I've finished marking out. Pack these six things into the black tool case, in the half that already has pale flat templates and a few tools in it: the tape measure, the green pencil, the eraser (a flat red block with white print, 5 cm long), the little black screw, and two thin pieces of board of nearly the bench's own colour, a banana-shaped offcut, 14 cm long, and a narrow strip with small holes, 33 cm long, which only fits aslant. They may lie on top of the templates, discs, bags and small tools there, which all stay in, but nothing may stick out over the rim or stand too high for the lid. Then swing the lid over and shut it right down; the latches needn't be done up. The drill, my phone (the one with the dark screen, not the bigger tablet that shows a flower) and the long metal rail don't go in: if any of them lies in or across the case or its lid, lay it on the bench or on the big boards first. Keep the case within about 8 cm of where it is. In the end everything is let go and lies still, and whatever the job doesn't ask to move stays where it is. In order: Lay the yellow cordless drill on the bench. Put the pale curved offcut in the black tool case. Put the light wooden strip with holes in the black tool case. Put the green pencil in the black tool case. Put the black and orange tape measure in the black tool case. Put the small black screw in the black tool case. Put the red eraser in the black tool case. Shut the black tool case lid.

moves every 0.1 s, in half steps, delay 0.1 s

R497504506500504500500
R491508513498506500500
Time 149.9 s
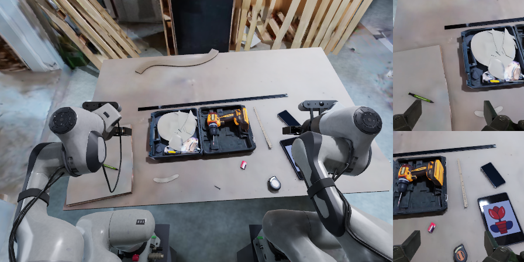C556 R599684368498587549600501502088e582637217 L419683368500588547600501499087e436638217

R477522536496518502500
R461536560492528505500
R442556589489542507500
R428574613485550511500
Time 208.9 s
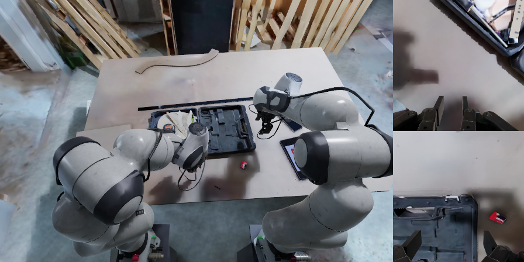C556 R586738410482598499507500400086e587613305 L502758358496600502566501575030e448612294

R645478433501498506500 L649556419495468492500e496540641
R645478435501496506500 L627564437491478491500e508548642
R645480435500496504500 L600572453489488493500
R645478439 L568568476492494495500
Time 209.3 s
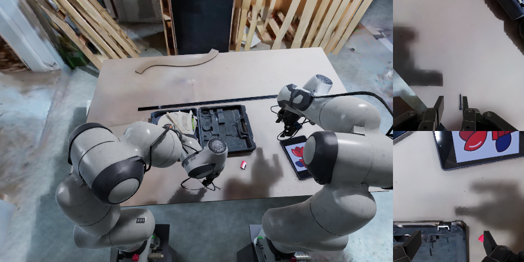C556 R611735403481598499506500400086e592613302 L519765346498600501557500582030e448615306

R648476445 L549562490496496496500
R646476449498494502500 L536552501
R646478453498494502500 L528542504
R635484460498494502500 L526530504
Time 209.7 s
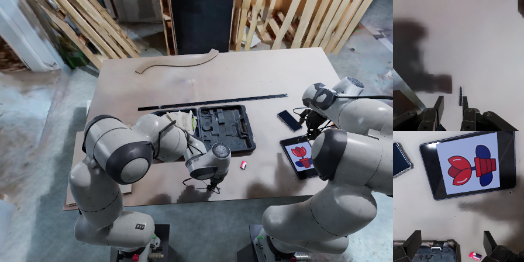C556 R636731396481598500506501400086e596613301 L522773344499600499556502583030e450620316

R626494467498494502500 L526522504
R600502475496494502500 L524514504
R580506479496494502500 L524510504
R553506485496494502500 L524508504
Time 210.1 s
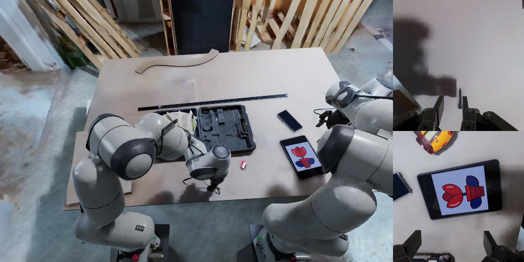C556 R654729392481598501505502400086e600614302 L522774344499600498556502583030e451621318

R535506489496494502500 L522508504
R517506490496492504500 L522508502
R505506490496492504500 L522508502
R499506490498494504500 L522508502
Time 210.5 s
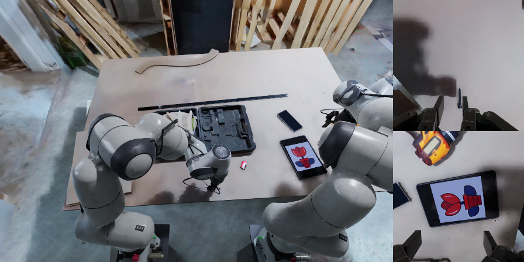C556 R659729392481598500506501400086e601615305 L522774344499600498556502583030e451621318

R497506490498494502500 L522508502
R497506488498494502500 L522508502
R497506488498494502500 L520510502
R497506488498494502500 L514508501
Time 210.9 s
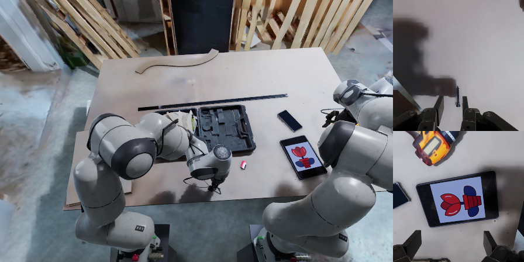C556 R659729392481598499506501400086e602615305 L524775345500600500556500583030e452622319

R497506488498494502500 L506506501
R497506490 L500504502
R497504492 L496502504
R498504496 L496500504
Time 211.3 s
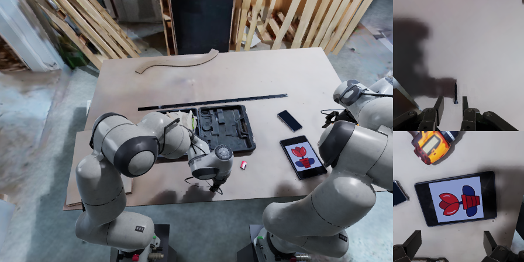C556 R659729391480598498508500400086e602615305 L525776344500600499555501583030e452623321

hold
hold
hold
hold
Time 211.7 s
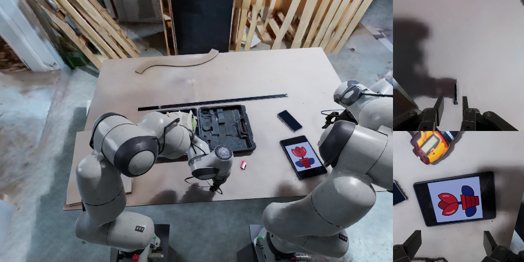C556 R659729391480598498509500400086e602615305 L525776345500600499556501583030e452623321

L498506500
L498512500
L500512500
L502514498
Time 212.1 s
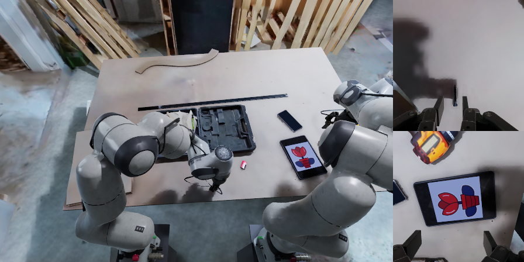C556 R658729391480598498509500400086e602615305 L524776345499600500555500583030e452623321

L506516497
L506518497
L506520497
L508520497
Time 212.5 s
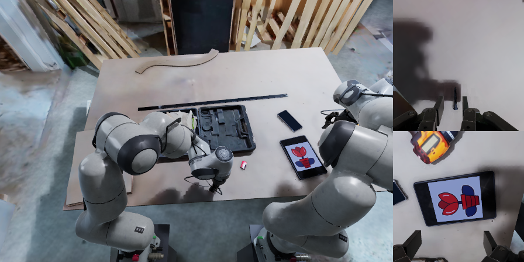C556 R658729391480598498509500400086e602615305 L524779345498600500555501583030e453625323

L508516499
L508512499
L508510499
L506510499
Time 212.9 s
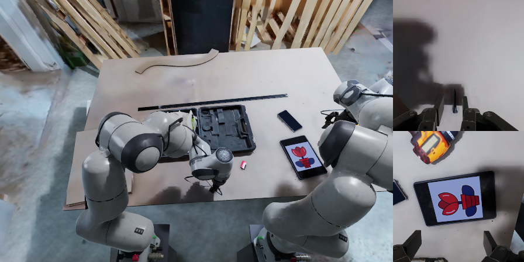C556 R658729391480598498509500400086e602615305 L525781345498600500555501583030e455626324

L506510497
L506510497
L506510497
L506508497
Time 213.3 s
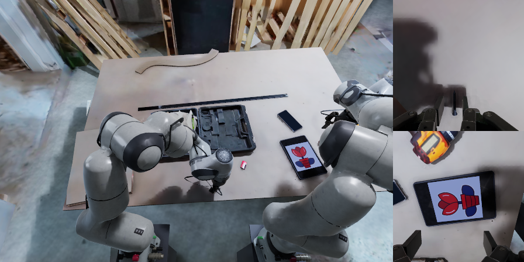C556 R658730391480598498509500400086e602615305 L524782345498600500555501583030e455627325

L506508497
L506510497
L506512497
L504516496
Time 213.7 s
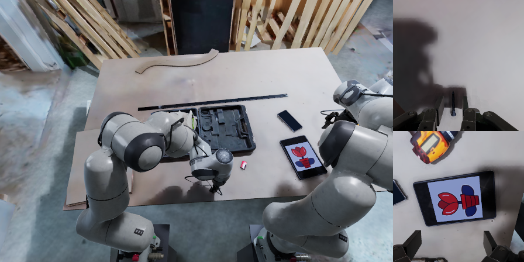C556 R658730391480598498509500400086e602615305 L525782345499600500555500583030e455627325

L503520494
L500500500500500500500
hold
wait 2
L500500500500500500470
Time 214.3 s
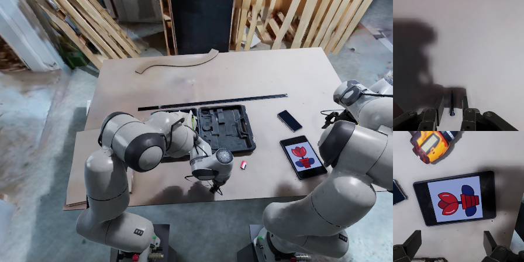C556 R658730391480598498509500400086e602615305 L525782346499600501556500583030e456627325

L500500500500500500470
L500496498500500500472
L500500500
L500500500500500500505
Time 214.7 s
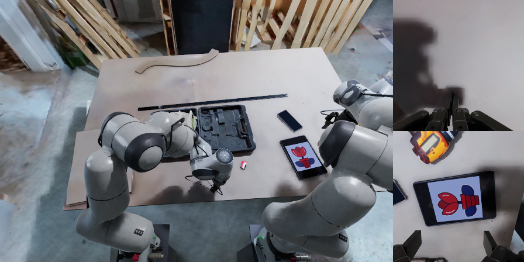C556 R658730391480598498509500400086e602615305 L525782346499600501556500583005e456627325

L500500500500500500505
L500500500500500500505
hold
L500500500500500500490
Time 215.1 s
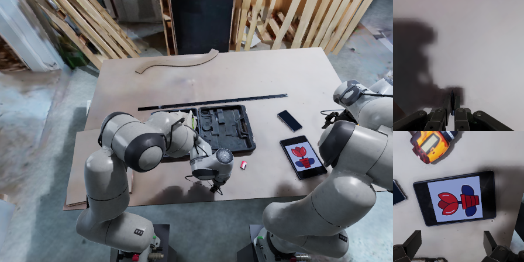C556 R658730391480598498509500400086e602615305 L525782346499600501556500583010e456627325

L500500500500500500490
L500500500500500500491
L500500500500500500494
L500500500500500500495
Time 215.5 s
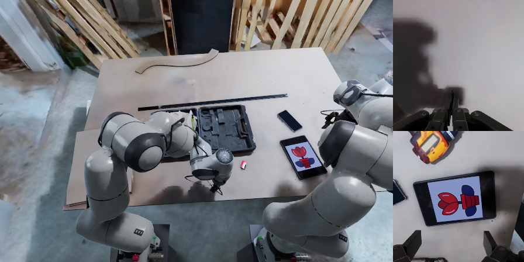C556 R658729391480598498509500400086e602615305 L525782346499600501556500583005e455627325

L500500500500500500495
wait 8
L500492500
L500482500
L497452506
L493422511
L470396543
L444378575502504504495
L417396612502506504495
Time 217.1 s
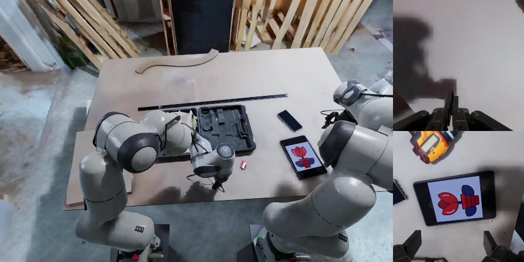C556 R658729391480598498509500400086e602615305 L527773350501600499555500584005e451624322

L401420631502506504495
L398446637500506504495
L405464633496506502495e466496501
L415472632494508501495e470506519
